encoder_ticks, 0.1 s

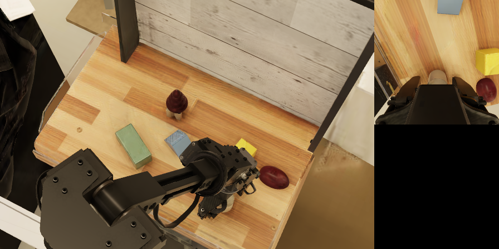R joints -21 10 43 2 38 -93, 226 -84 27, -1 0 -100, 94 -34 -1, 46. Camera 6 -139 864, 33 17 -93, 47 -88 0
1811,2161,2539,2067,2482,994,46

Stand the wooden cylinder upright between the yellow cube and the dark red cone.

1808,2163,2534,2067,2483,996,47
